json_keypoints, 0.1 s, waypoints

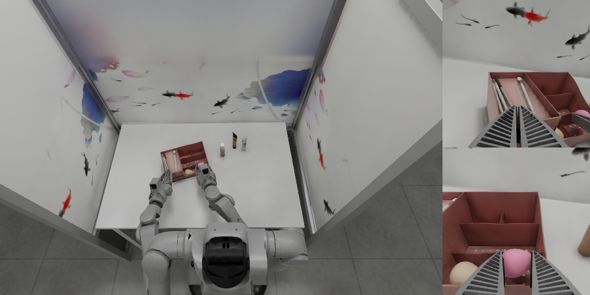R 531 144 61, 82 27 -51, 30 -95 -1, 40. L 461 319 119, 92 -8 -37, -3 -99 14, 1. Camera -183 -6 1360, 54 2 -84, 0 -100 -3
{"right": {"points": [432.3, 112.4, 121.5, 521.5, 173.1, 61.0, 539.9, 115.7, 60.5]}, "left": {"points": [350.5, 328.4, 163.8, 461.2, 308.2, 120.6, 461.8, 329.5, 117.5]}}

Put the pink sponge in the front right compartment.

{"right": {"points": [432.5, 114.1, 111.7, 522.3, 172.1, 50.8, 539.1, 120.7, 50.8]}, "left": {"points": [351.0, 328.9, 163.9, 461.6, 308.4, 120.7, 462.2, 330.0, 117.5]}}
